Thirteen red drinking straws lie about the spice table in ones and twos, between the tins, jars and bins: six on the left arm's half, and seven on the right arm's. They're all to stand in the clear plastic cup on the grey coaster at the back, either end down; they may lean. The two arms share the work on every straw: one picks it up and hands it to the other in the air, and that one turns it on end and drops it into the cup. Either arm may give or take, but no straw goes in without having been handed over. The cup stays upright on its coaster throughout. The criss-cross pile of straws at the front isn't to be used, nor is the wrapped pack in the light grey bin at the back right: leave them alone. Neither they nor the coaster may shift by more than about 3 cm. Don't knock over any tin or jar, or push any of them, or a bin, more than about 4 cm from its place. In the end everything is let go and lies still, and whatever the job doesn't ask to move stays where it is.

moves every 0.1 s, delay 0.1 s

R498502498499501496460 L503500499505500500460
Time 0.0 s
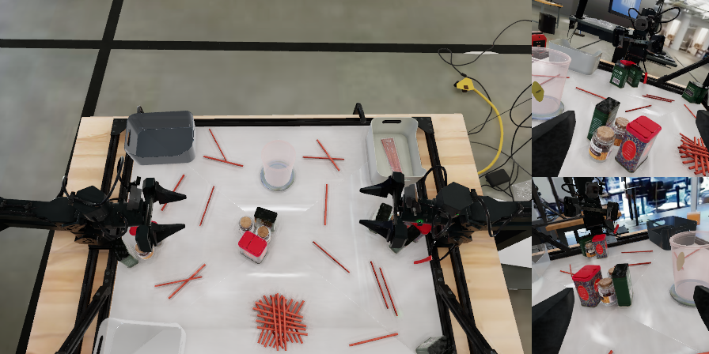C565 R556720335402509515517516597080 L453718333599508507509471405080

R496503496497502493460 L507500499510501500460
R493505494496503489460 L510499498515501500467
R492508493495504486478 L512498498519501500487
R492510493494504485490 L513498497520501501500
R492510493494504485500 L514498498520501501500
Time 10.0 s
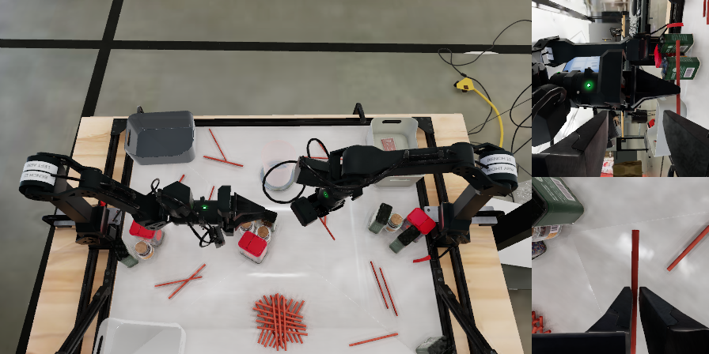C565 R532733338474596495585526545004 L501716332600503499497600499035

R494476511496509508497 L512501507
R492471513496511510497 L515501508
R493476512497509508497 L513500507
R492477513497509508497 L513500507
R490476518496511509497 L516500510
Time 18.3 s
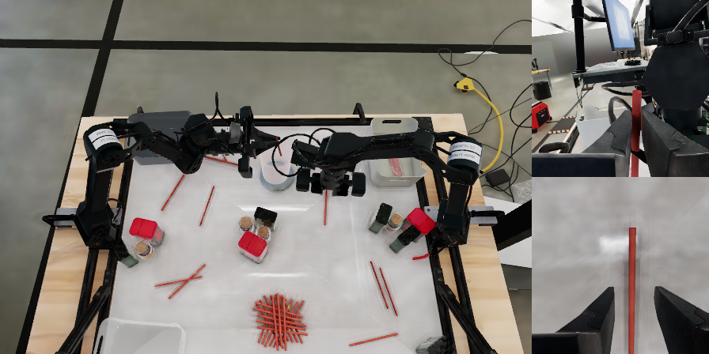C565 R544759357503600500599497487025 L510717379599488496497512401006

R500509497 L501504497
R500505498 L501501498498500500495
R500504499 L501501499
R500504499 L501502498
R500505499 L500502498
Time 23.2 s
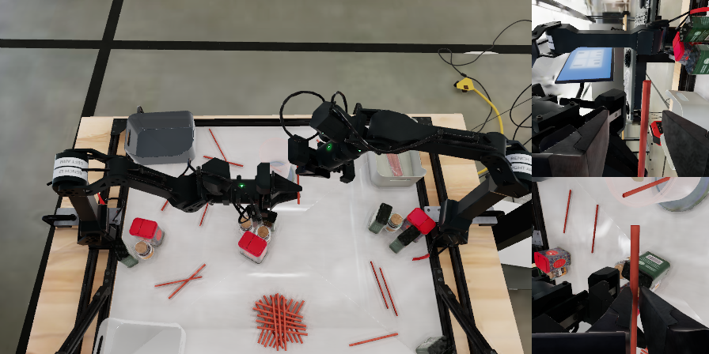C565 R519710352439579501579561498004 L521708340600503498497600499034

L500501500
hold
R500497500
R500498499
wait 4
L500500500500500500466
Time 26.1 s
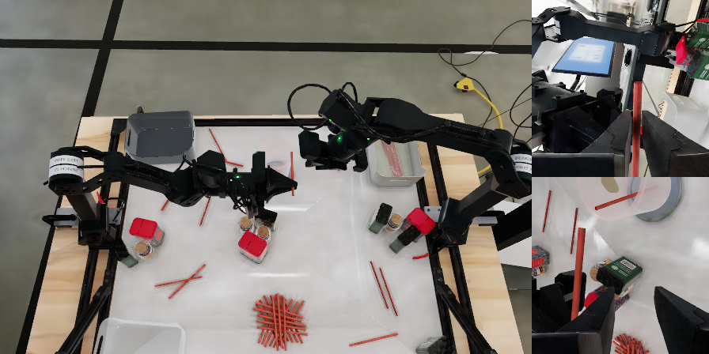C565 R530714359449586499586551506025 L517707346600501496498597476006

R513523516502493491500 L491503519479502499495
R511524517502493491500 L493503519479502499495
R511524518503493491500 L493504520479502499495
R510523518503493491500 L494505520479502499495
R510523518503494491500 L494506520479502499495
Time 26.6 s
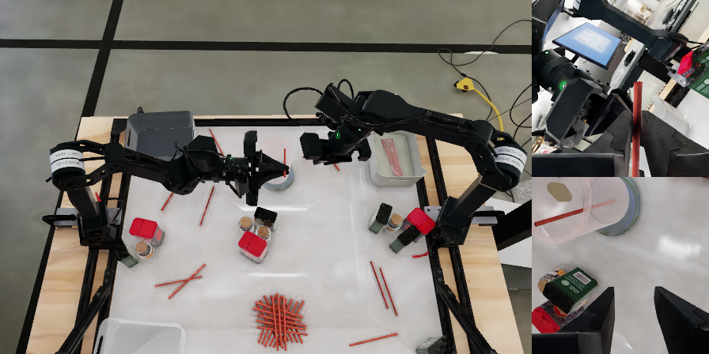C565 R535725366463593496591537517025 L514708355600497495500584446006

R509524518502494491500 L495506520479502499495
R509524518502493491500 L496507520479502500495
R509524519503493491500 L496507520479502500495
R509523519503493491500 L497507520479502499495
R509523519502493491500 L497508520479502499495
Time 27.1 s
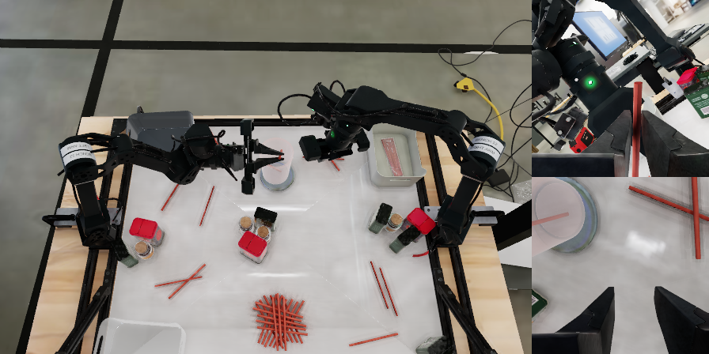C565 R541739376481598496593520531025 L511710366600493495499556417006

R510522520502493491500 L497508520479502499495
R510520520503493491500 L498509518480502499495
R506512514502496495500 L499508512487501500495
R505508512501497496500 L500507509489501500495
R506508512501497496500 L500508507489501499495
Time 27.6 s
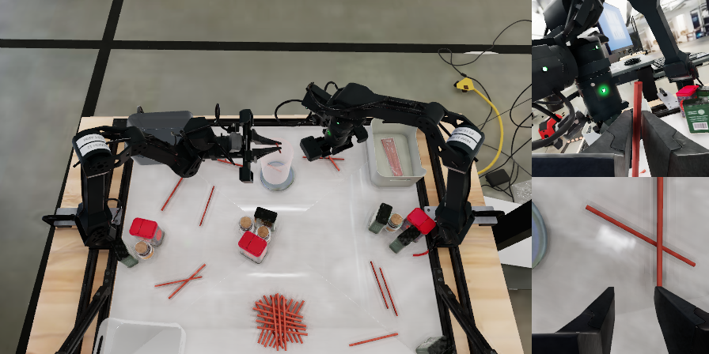C565 R545747383493600497592508540025 L511713373599490495499531405006

R507508512501496495500 L500508508489501499495
R506507511501497496500 L500507507491501500495
R502503506 L500504504495501500495
R502501506501499499500 L500505503496500500495
R503500506501499499500 L500505502496500500495
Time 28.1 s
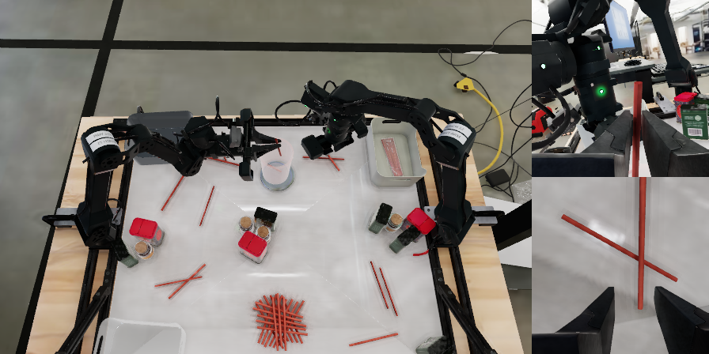C565 R548751387499600497590502544025 L511716377599488496498517402006

R503501507501499498500 L500506501495500500495
R502501505 L501505501496500500495
R502500505501499499500 L501504502497500500495
R503500505501498499500 L500504501497501500495
R503500505 L500505502496501500495
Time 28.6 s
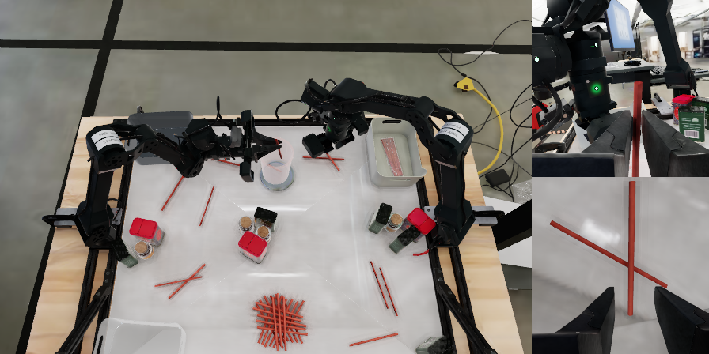C565 R550751390502600498589499546025 L511718377599487496498511401006

R501500504 L500504502497500501495
L500503501
hold
hold
hold
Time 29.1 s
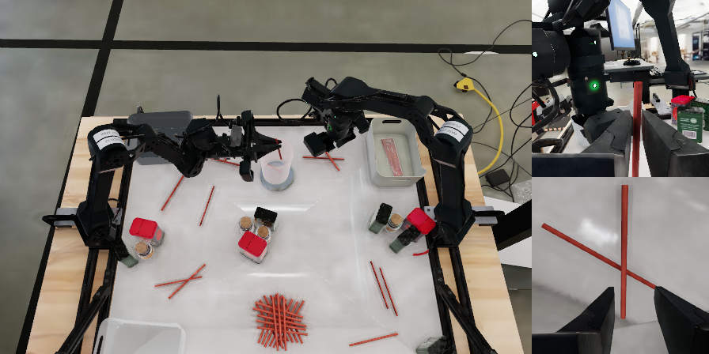C565 R550751391502600498588499547025 L511719377599488497498508400006

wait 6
R497509505500500499500
R495517511
R496514509
R496511508500501500500
R496511508
R495512507500501500500
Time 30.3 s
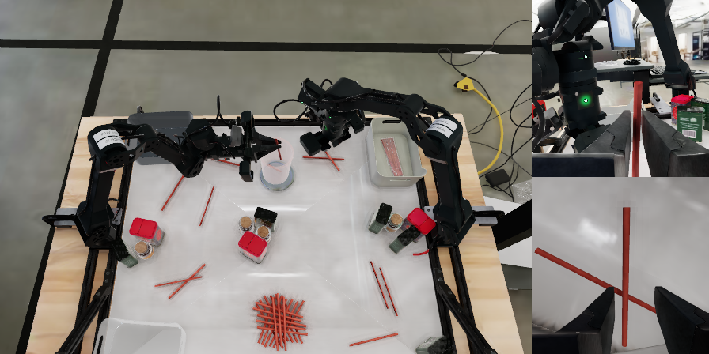C565 R548757394503600498589498546025 L511719377599488497498508400006

R496510506
R498508503
R500507501
R500507500
R500506500
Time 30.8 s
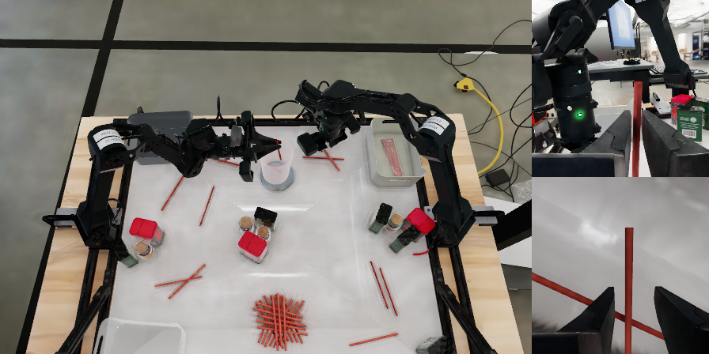C565 R547762396503600499589498545025 L511719377599488497498508400006

R501506500
R501506499
R501505499
R501503499
R500502500
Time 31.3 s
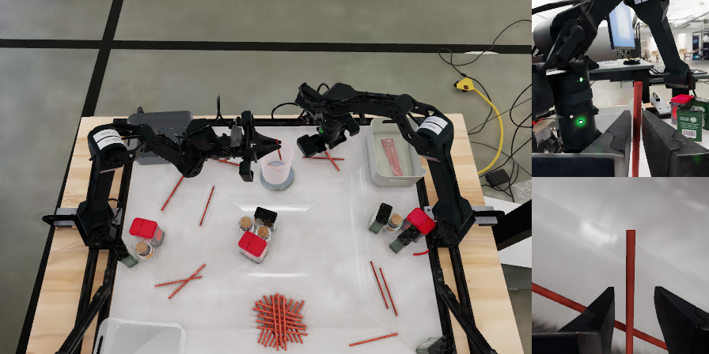C565 R547764396503600499589498545025 L511719377599488497498508400006

hold
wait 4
R501501499500501500475 L500500500500500500529
R501501499500500500475 L500500499500500500529
R501501499500500499486 L500500500500500500523
hold
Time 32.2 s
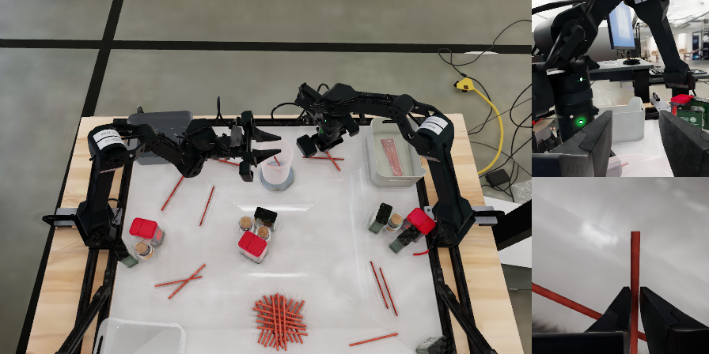C565 R547764396502600499589498545004 L511719377599488496497508400032

hold
hold
hold
R500493499 L501500496506500500500
R499485498 L501498493513499501500
R496474494499502503497 L501498487517499501500
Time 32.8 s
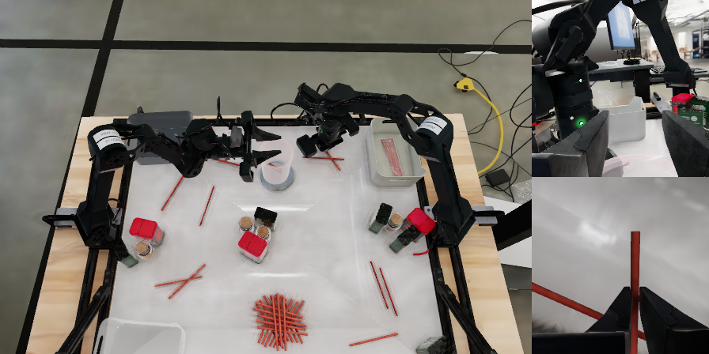C565 R547762396504600498589497545004 L511718376599489496498516401034

R492466489499504506497 L500499485518498501500
R493475491500503505497 L500499489513498501500
R493477488499504506497 L501499490512499501500
R491473484499505508497 L501499488513499501500
R491473484499505508497 L501500488513499501500
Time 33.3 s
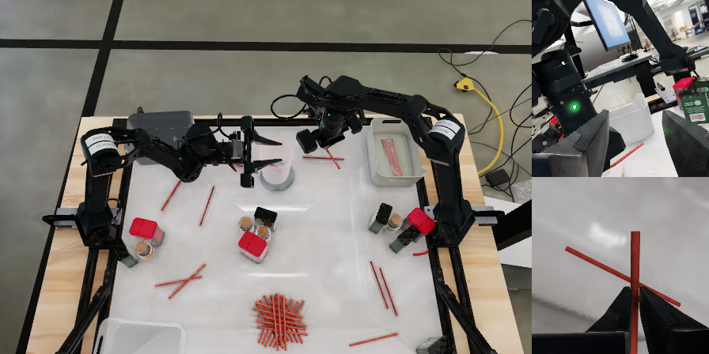C565 R544749390495600497592506539004 L511717370599491494498541409034

R489474481499505507497 L500500487514499501500
R489474478498505508497 L500500486515498501500
R490476480498505508497 L500500487514499501500
R489477479498505508497 L501501486514499501500
R488476477498506508497 L500499486515498501500
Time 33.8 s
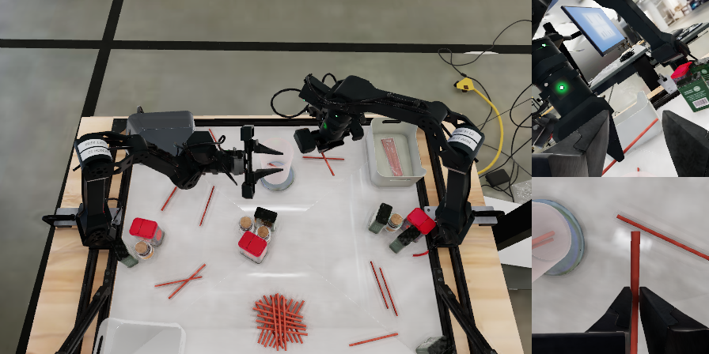C565 R539739382483599496593517532004 L511717364600494494499560420034

R489478478499505507497 L500500486513499501500
R489478478499505508497 L501500485514499501500
R487476476498506510497 L501500483516498501500
R490482481498505508497 L501501484513499501500
R490482481498505508497 L501501484514499501500
